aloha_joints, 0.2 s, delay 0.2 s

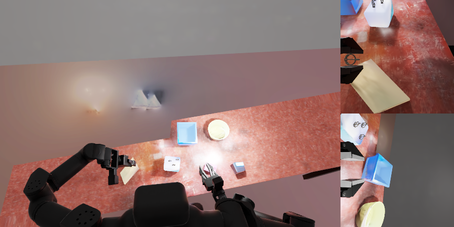R joints 32 -67 39 -119 -30 -28 -37, 271 -224 168, 91 28 -31, 29 -96 0, 33. L joints -51 61 -79 -96 -54 -45 -24, 328 178 95, 1 -49 -87, 2 87 -49, 22. Camera 37 -30 1344, 43 -2 -90, -6 -100 0
[-0.888, 1.061, -1.385, -1.674, -0.942, -0.791, -0.413, 0.20, 0.555, -1.170, 0.689, -2.082, -0.522, -0.483, -0.645, 0.31]

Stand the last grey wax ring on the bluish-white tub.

[-0.774, 1.140, -1.355, -1.719, -0.801, -0.638, -0.266, 0.17, 0.555, -1.170, 0.689, -2.082, -0.522, -0.483, -0.645, 0.32]
